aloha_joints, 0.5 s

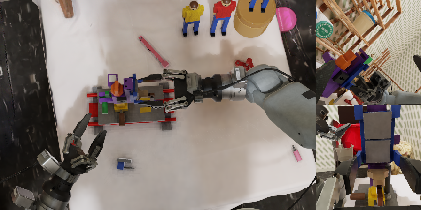R joints -39 57 -25 54 52 39 -63, 433 -12 174, 20 98 2, 98 -20 1, 56. L joints 71 -46 14 -84 -93 -25 58, 370 100 254, 65 -70 29, -61 -27 74, 99. Camera 107 33 1359, 23 -6 -97, -25 -97 0
[1.241, -0.810, 0.237, -1.457, -1.620, -0.435, 1.020, 0.99, -0.679, 0.999, -0.444, 0.948, 0.899, 0.689, -1.092, 0.56]

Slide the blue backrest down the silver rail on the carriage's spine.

[1.241, -0.810, 0.237, -1.457, -1.620, -0.435, 1.020, 0.99, -0.697, 1.008, -0.401, 0.952, 0.870, 0.671, -1.101, 0.74]
